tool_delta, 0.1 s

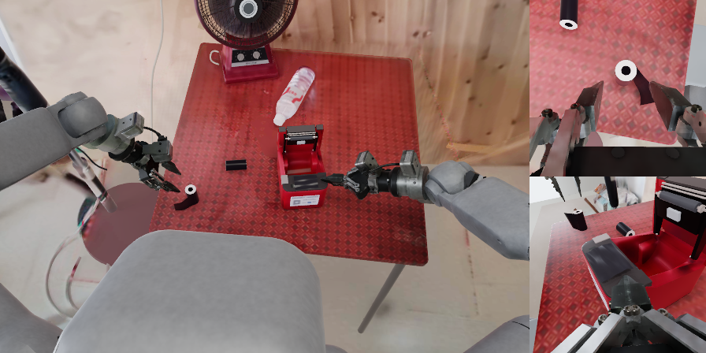R 142 915 550, -83 46 31, 35 0 94, 0. L -223 923 549, 50 87 3, 6 0 -100, 50. Camera 1021, 0 85 52, 100 0 0

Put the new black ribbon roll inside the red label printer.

R493499501500498501500 L499500517500500500501
